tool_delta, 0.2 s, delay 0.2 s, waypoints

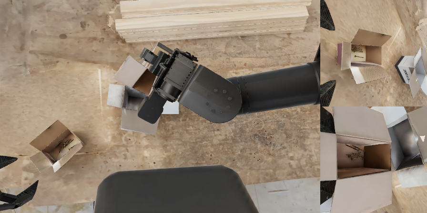R 37 709 340, -11 85 52, -87 -34 37, 65. L -333 827 46, 48 71 52, 74 -1 -68, 90. Camera 939, 5 96 28, 100 -6 0

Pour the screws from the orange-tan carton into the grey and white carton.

R505521511482489471493 L500500499500500500501
